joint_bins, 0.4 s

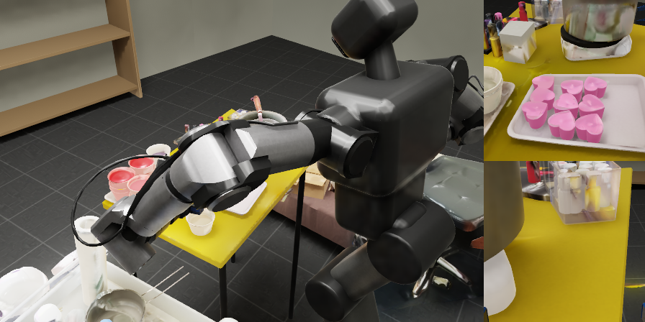R joints 13 -53 41 -133 59 41 -2, 352 -172 39, 94 20 -28, 21 -98 -2, 89. L joints -8 105 -57 -81 24 -82 50, 290 372 163, 46 -86 -24, -88 -47 0, 99. Camera -439 876 843, 59 -58 -56, -70 -72 0

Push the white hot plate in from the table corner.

181 79 94 92 149 128 170 227 128 128 128 128 128 128 128 250
